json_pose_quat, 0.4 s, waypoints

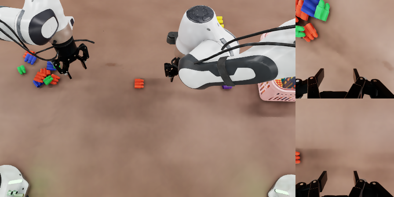R 415 -116 90, -2 2 -100, 5 -100 -2, 62. L 443 303 73, -23 -8 -97, 67 -74 -10, 69. Camera -2 0 892, 38 1 -93, 3 -100 0
{"right": {"position": [0.415, -0.116, 0.090], "rotation": [0.011, -1.000, -0.027, 0.008], "gripper": 0.062}, "left": {"position": [0.443, 0.303, 0.073], "rotation": [0.004, -0.924, -0.363, 0.124], "gripper": 0.069}}

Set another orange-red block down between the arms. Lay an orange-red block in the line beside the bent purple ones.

{"right": {"position": [0.426, 0.016, 0.074], "rotation": [-0.001, -1.000, -0.016, 0.003]}, "left": {"position": [0.437, 0.447, 0.084], "rotation": [0.000, -0.830, -0.558, 0.017]}}
